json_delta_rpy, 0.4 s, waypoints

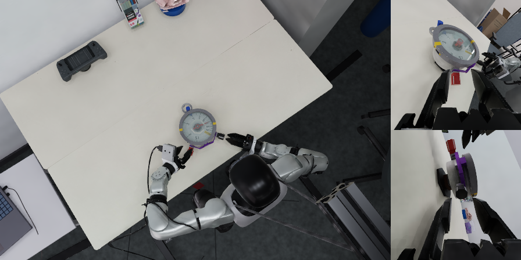R 209 -79 59, 78 62 0, 16 -20 97, 37. L 259 97 116, 27 -84 -46, -74 -49 46, 38. Camera 76 163 1440, 17 -10 -98, -56 -83 -1

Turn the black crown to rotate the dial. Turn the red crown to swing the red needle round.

{"right": {"position": {"x": -1.2, "y": 1.9, "z": 0.2}, "rotation": {"roll": 0.2, "pitch": 0.2, "yaw": 0.3}, "grip": 0.46}, "left": {"position": {"x": -25.1, "y": 21.7, "z": -32.1}, "rotation": {"roll": -24.7, "pitch": 6.5, "yaw": 17.2}, "grip": 0.46}}
